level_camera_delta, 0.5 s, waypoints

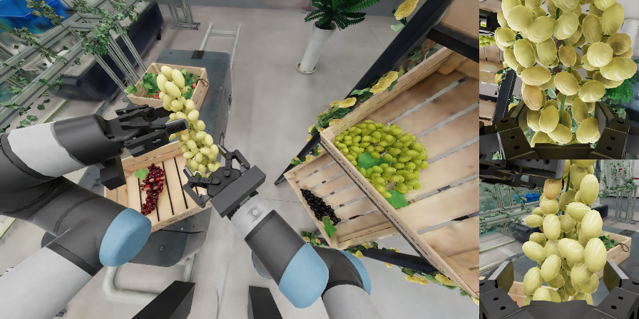R -88 296 146, -64 15 75, 77 5 64, 85. L -136 213 202, 80 21 57, -60 23 76, 63. Camera 763, 0 90 44, 100 0 0

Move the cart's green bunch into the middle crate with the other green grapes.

R491500514500500500500 L500500500500500500461
